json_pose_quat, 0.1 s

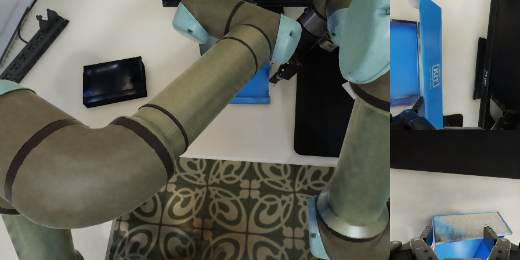R 510 -213 38, -3 59 -80, -95 24 21, 72. L 606 -178 191, 29 -21 -93, 87 -35 35, 88. Camera 12 12 902, 42 3 -91, -27 -95 -16
{"right": {"position": [0.510, -0.213, 0.038], "rotation": [0.170, -0.559, 0.767, 0.263], "gripper": 0.072}, "left": {"position": [0.606, -0.178, 0.191], "rotation": [0.172, 0.818, 0.546, 0.063], "gripper": 0.088}}

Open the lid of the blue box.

{"right": {"position": [0.507, -0.218, 0.044], "rotation": [0.169, -0.560, 0.767, 0.263], "gripper": 0.073}, "left": {"position": [0.596, -0.172, 0.195], "rotation": [0.170, 0.818, 0.546, 0.063]}}
